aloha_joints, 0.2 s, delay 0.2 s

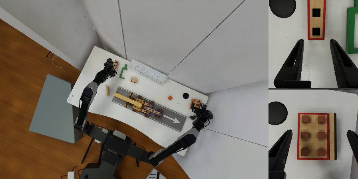R joints -25 144 -109 8 25 -22, 567 -522 72, 70 9 -71, 13 -99 1, 94. L joints -2 137 -104 22 2 -4, 544 311 74, 49 1 -87, 4 -100 1, 46. Camera 330 -4 1430, 10 4 -99, 41 -91 0
[-0.039, 2.388, -1.816, 0.377, 0.041, -0.078, 0.47, -0.431, 2.514, -1.904, 0.133, 0.431, -0.381, 0.96]

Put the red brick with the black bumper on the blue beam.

[-0.038, 2.441, -1.816, 0.314, 0.042, -0.078, 0.47, -0.415, 2.577, -1.932, 0.100, 0.419, -0.370, 0.97]
